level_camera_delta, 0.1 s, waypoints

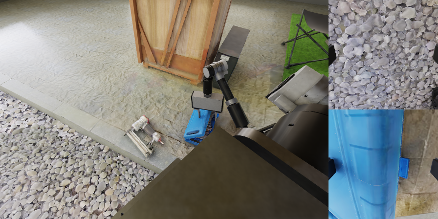R 239 692 522, 19 98 -8, 90 -20 -38, 79. L -619 610 -12, 1 100 -1, 75 0 66, 82. Base. Head -42 50. Camera 822, 0 77 64, 100 0 0

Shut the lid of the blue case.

R515510494500500499501 L500500500500500500500 B500500500 E502500
